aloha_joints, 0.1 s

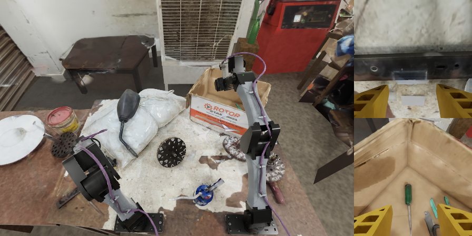R joints 6 135 146 -54 0 -8, 607 -165 236, 71 8 -70, 20 -98 10, 49. L joints 43 101 59 -50 0 -1, 206 423 18, -3 -2 -100, 70 -72 0, 52. Camera -106 60 840, 62 2 -78, 2 -100 -1
[0.747, 1.762, 1.022, -0.866, -0.003, -0.022, 0.56, 0.100, 2.364, 2.541, -0.945, -0.003, -0.135, 0.52]

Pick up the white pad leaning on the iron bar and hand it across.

[0.747, 1.761, 1.012, -0.840, -0.002, -0.022, 0.56, 0.096, 2.324, 2.547, -0.922, -0.009, -0.146, 0.53]
